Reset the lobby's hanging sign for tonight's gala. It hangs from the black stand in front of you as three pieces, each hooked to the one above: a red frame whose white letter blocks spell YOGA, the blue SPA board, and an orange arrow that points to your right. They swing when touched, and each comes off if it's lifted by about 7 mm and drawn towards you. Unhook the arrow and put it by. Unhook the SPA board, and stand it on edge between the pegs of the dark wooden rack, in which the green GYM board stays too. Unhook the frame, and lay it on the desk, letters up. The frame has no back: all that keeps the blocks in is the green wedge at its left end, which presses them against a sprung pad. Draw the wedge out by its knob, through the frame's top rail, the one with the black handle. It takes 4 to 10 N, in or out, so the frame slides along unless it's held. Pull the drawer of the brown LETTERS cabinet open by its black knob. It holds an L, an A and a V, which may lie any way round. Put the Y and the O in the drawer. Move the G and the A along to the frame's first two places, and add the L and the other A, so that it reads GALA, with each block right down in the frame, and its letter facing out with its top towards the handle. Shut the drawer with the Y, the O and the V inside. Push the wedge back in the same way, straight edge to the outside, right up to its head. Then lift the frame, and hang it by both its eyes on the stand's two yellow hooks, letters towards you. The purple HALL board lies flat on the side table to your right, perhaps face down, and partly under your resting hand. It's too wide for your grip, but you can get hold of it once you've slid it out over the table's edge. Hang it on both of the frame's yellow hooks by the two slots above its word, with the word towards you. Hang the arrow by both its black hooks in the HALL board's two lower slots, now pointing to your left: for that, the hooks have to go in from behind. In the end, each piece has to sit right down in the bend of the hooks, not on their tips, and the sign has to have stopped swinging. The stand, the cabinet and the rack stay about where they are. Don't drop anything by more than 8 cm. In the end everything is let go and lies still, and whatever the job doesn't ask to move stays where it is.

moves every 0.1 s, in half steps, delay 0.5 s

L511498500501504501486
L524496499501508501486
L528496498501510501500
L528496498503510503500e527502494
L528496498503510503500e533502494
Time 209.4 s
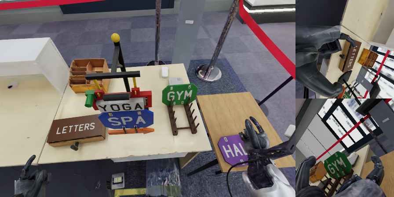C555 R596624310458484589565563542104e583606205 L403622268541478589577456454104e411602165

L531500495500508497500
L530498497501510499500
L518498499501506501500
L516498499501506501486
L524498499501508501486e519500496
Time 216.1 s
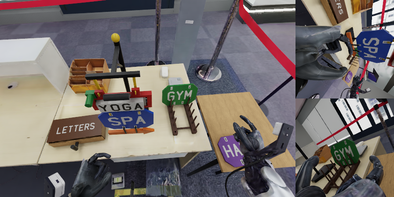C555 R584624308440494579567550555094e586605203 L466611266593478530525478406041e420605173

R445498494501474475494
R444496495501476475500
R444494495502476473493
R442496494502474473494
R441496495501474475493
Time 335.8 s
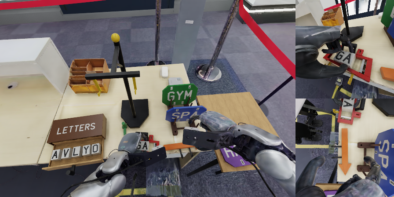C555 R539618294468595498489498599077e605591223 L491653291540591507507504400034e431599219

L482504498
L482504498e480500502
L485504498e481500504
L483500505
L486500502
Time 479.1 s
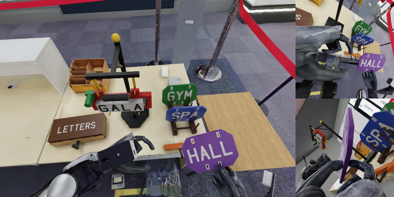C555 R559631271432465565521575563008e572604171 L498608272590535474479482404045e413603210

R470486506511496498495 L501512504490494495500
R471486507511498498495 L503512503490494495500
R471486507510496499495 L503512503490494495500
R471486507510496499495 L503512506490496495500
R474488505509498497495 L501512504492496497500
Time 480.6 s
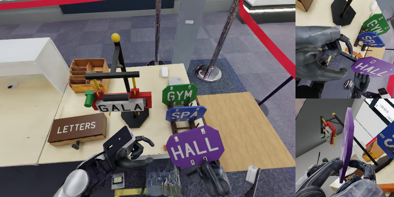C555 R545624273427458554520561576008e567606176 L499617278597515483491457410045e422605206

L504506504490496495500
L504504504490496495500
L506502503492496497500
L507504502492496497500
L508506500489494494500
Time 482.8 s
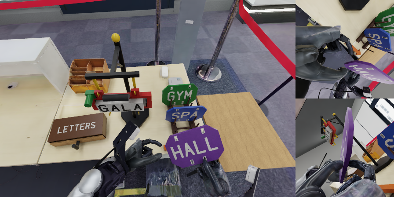C555 R545624273427457554520561576008e567606176 L506621280600497496495434425045e428604208

L503500509
L505500506
L511498500
L511498500501502499500
L511498500e497494517
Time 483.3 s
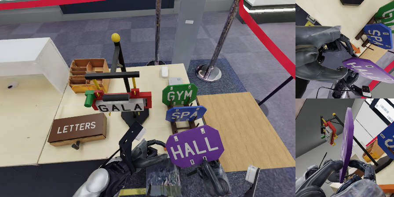C555 R545624273427457554520561576008e567606176 L511621280600496495494433426045e429603210

L511498500e495494518
L504500507
L505502506500502500500
L510500502
L510496499
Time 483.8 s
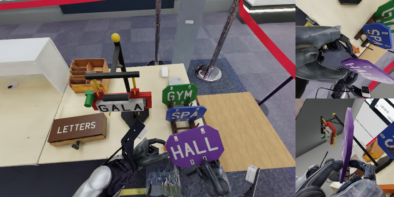C555 R545624273427457554520561576008e567606176 L512621280600496494493433426045e430602212

L510496499
L510498499
L507498499e495494513
L504498499500500500460e492496512
L496500507501500501460
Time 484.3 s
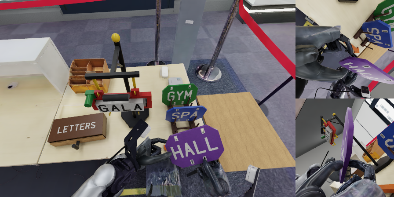C555 R545624273427457554520561576008e567606176 L514621281600496493492433426045e430601215

L497500503500500500487
hold
hold
hold
hold
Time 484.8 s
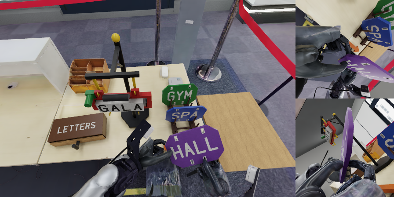C555 R545624273427457554520561576008e567606176 L516621280600496493492433426010e430601217

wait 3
R501502499500500500515
R501502499500500500515
R501500499500500500509
L504498499
L504498499
L503498497
hold
R500500500500500500522
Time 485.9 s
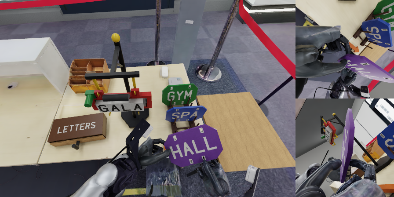C555 R545624273427457554520561576015e567606176 L515621281600496493492433426006e430600217

R500500500500500500522
R500500500500500500511
hold
hold
hold
hold
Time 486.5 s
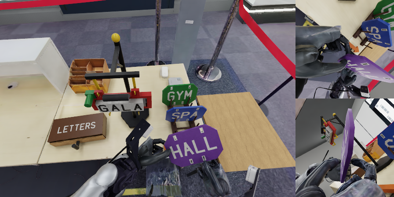C555 R545624273427457554520561576030e567606176 L516621281600496493492433426006e430600217

R513508491
R523514484
R526518481
R515510489
R510510490
R512508489
R513510491
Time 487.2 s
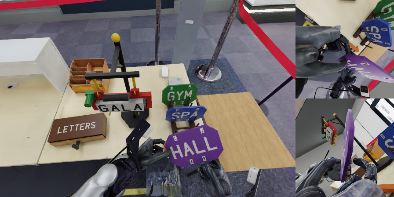C555 R546625272427457553520561577036e568605175 L516621281600496493492433426006e430600217

R512508492e490500495
R510506493e487500495
R507508493
R504508493
R507506493
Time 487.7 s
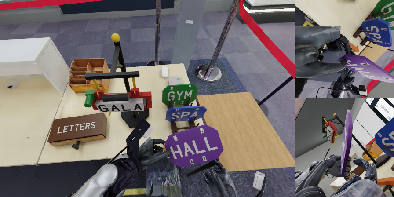C555 R550627269427457554520561577036e570605174 L516621281600496493492433426006e430600217

R504504496
hold
hold
hold
L490498495506500503496
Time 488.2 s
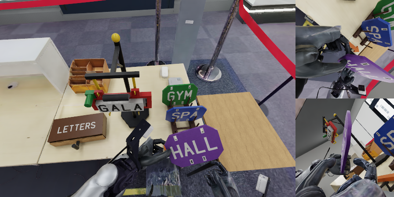C555 R552629268427457554520561577036e569605173 L516621281600496493492433426006e430600217

L481494488511500506496
L471498489510498507496
L469500488510498507496
L469498488511498509496
L471498486510498507496
R499502501500498497500 L470498495510498507496
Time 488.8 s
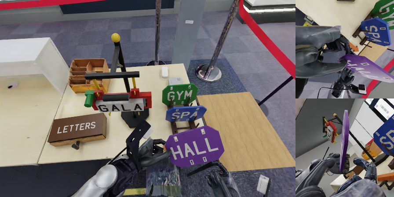C555 R553629267427457554521561576036e570605173 L515620280600497492492435424006e429601216

R498502504499496493500e493500501 L469498502510500507496
R500502506499494490500e494502503 L466494504510500507496
R500500506499496490500 L466492504511498506496
R498500507499496490500 L467490506511498506496
R500500508500496489500 L467492506510498507496e467494506
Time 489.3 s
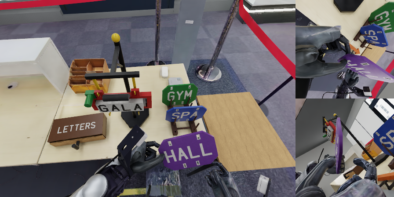C555 R553629267427457554521561576036e570605173 L509618276600504493496443418006e422602213

R500500506500496492500 L472494505508498506496
R500500506500496492500 L471492510510500505496
R498502507499496490500 L470490512510500505496
R498500507499496490500 L468490513510498507496
R500500506499496490500 L468490513510498507496
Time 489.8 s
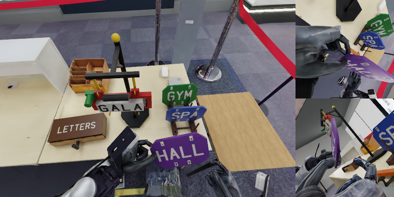C555 R552630268421465551523560577036e570605173 L502615276599510494499450413006e415602213

R500500506499496490500 L467488512511498506496
R498500507499496490500 L467488512511500506496
R498500507500496492500 L468490513510500505496
R500500506502496493500 L476492512507498504496
R500502506500496492500 L476490509508498506496
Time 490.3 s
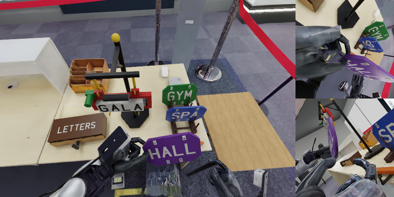C555 R552631269417472548525559577036e571605174 L496613277599515494501457410006e409601213

R500502506499496490500 L473488512510498505496
R500500506499496490500 L468488516510498505496
R500500506500496492500 L468488513511500506496
R498500507500496492500 L468488513511500506496
R498502507499496490500 L468488513510498505496
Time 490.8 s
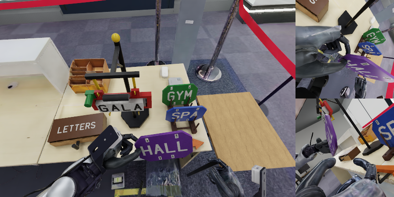C555 R551632270413479545526557578036e573605175 L490611279598519496503464407006e403599214

R498500507499496490500 L470488514510498505496
R500500506499498493500 L473490512508500506496
R500500506499498493500 L471488513508500506496
R498500504500496492500 L470486514510498505496
R500500506500496492500 L470486514511498506496
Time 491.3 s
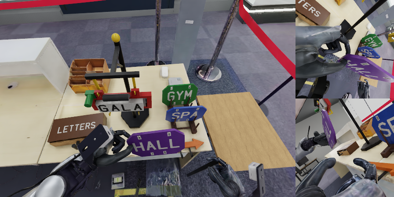C555 R551632271410486542528556578036e575605175 L484608281597523498504472404006e398597214

R498500507499496490500 L470488512511500506496
R498500507499496490500 L468486513510500505496
R500500506500496492500 L470488514510498505496
R500500506500496492500 L470486514510498505496
R500500506500496492500 L471486513508500506496
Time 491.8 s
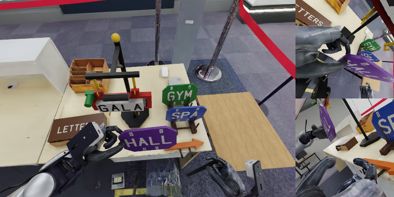C555 R550633271408493540530555578036e577605176 L477605283596528500505479402006e393595215

R500500508500496489500 L470486514511500506496
R500502508500496489500 L470486514511498506496
R498500507499496490500 L470488514508498506496
R498500507498496489500 L471486516510498505496
R498500507500496489500 L470486517510498505496
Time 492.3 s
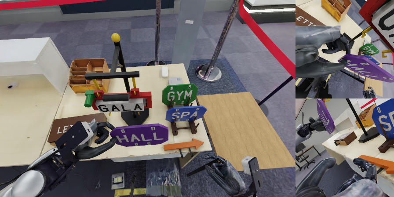C555 R550634272407501536531553579036e578605177 L471603286595531502506487401006e388593215

R500500508500496489500 L468488516510500505496
R500500506500496492500 L474490513507500504496
R498502510499492482500 L484494521
R497508514497488470500 L489496529
R498500513499492482500 L494494522
